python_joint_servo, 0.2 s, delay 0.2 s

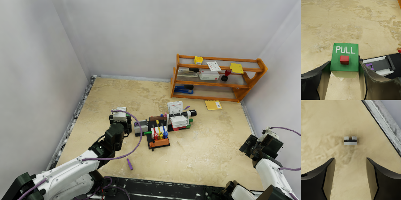R joints -31 61 24 -8 2 1, 223 -458 58, 57 -42 -71, -59 -81 0, 55. L joints -36 54 19 18 -35 -10, 295 213 150, 97 4 -25, 4 -100 1, 48. Camera -83 53 819, 62 4 -79, 8 -100 2
right.servo_j([-0.541, 1.062, 0.415, -0.134, 0.028, 0.018])
right.gripper.move(0.055)
left.servo_j([-0.625, 0.942, 0.338, 0.306, -0.617, -0.168])
left.gripper.move(0.048)

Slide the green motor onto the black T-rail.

left.servo_j([-0.644, 0.958, 0.312, 0.354, -0.596, -0.153])
left.gripper.move(0.033)
